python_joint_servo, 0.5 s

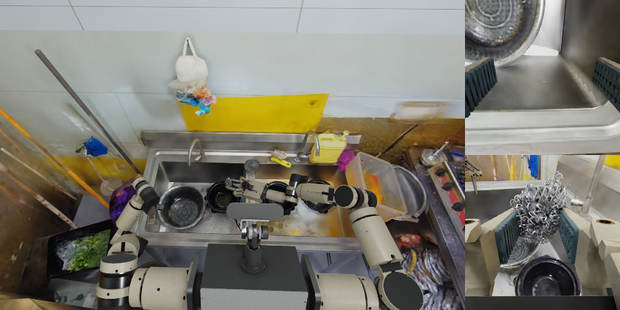R joints 31 100 121 55 -81 -30 15, 484 89 144, 39 86 -34, 92 -38 11, 32. L joints -152 -73 119 -117 -39 132 41, 361 453 16, -6 1 -100, -100 -3 6, 76. Camera -103 46 1269, 56 3 -83, 4 -100 -1
right.servo_j([0.544, 1.751, 2.119, 0.966, -1.416, -0.517, 0.268])
right.gripper.move(0.032)
left.servo_j([-2.657, -1.267, 2.074, -2.049, -0.686, 2.312, 0.720])
left.gripper.move(0.076)

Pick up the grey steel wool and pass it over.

right.servo_j([0.499, 1.772, 2.129, 0.900, -1.383, -0.581, 0.354])
right.gripper.move(0.000)
